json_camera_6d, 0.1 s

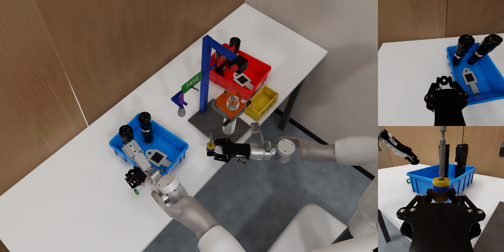R 75 82 1264, -100 -3 3, 4 -84 55, 30. L -188 155 1194, -56 -8 82, 68 -61 41, 29. Camera 1183, 0 -55 -84
{"right": {"position": [0.075, 0.082, 1.264], "rotation": [-0.004, -0.547, -0.837, 0.044, -0.836, 0.546], "gripper": 0.030}, "left": {"position": [-0.188, 0.155, 1.194], "rotation": [-0.471, -0.790, -0.393, 0.681, -0.609, 0.406], "gripper": 0.029}}

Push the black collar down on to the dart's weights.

{"right": {"position": [0.075, 0.082, 1.264], "rotation": [-0.003, -0.546, -0.838, 0.044, -0.837, 0.545], "gripper": 0.000}, "left": {"position": [-0.154, 0.124, 1.162], "rotation": [-0.408, -0.833, -0.374, 0.765, -0.535, 0.358], "gripper": 0.000}}
